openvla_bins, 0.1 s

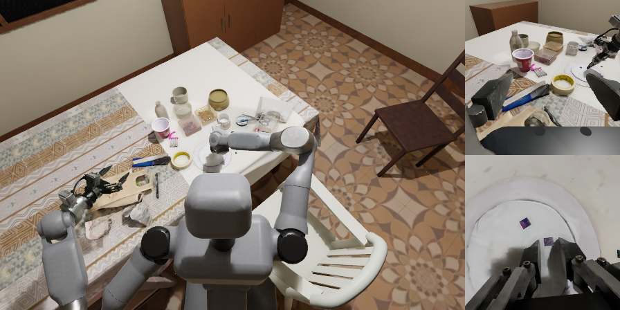R -78 -24 1370, -9 14 99, 97 -21 11, 25. L -471 61 1036, 40 -60 69, 91 32 -26, 88. Camera 1168, -1 -53 -85

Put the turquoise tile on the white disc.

135 121 125 128 130 129 77 128 128 128 128 128 128 255
